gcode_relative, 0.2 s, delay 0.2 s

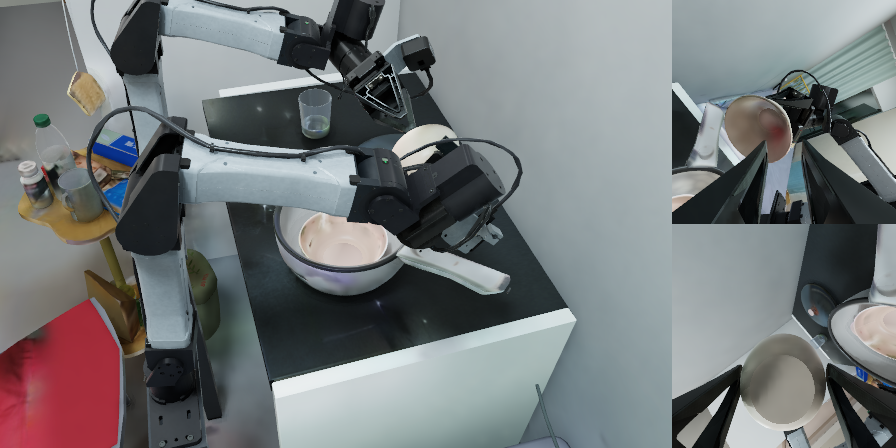R 420 -109 291, 46 81 -35, -60 0 -80, 88. L 395 -30 338, 25 -96 -12, -48 -23 85, 38. Camera 118 -722 852, 18 69 -70, 97 -24 1

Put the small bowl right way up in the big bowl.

T1 G91 G1 X0.0 Y0.0 Z0.0 A0.0 B0.0 C0.0 S82.4
T2 G91 G1 X-0.3 Y-16.5 Z0.2 A-0.4 B-0.3 C-0.3 S38.1
